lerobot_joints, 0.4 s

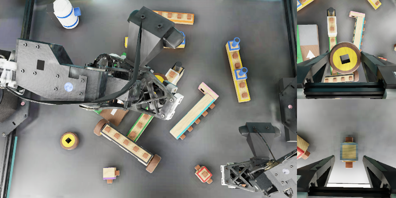R joints 39 0 42 3 46 127, -190 -250 50, -5 0 -100, 1 -100 0, 49. L joints -11 9 -11 22 73 -71, -14 -11 281, 29 -37 -88, -56 -81 15, 51. Camera -167 -22 774, 25 5 -97, 3 -100 -4
{"right_j1.pos": 38.8, "right_j2.pos": -0.2, "right_j3.pos": 42.2, "right_j4.pos": 2.9, "right_j5.pos": 46.3, "right_j6.pos": 127.2, "right_grip.pos": 81, "left_j1.pos": -10.8, "left_j2.pos": 9.0, "left_j3.pos": -10.6, "left_j4.pos": 21.7, "left_j5.pos": 73.2, "left_j6.pos": -70.9, "left_grip.pos": 83}

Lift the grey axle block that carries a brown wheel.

{"right_j1.pos": 38.8, "right_j2.pos": 3.9, "right_j3.pos": 43.6, "right_j4.pos": 3.5, "right_j5.pos": 40.9, "right_j6.pos": 126.4, "right_grip.pos": 81, "left_j1.pos": -10.8, "left_j2.pos": 9.0, "left_j3.pos": -10.6, "left_j4.pos": 21.7, "left_j5.pos": 73.2, "left_j6.pos": -70.9, "left_grip.pos": 16}
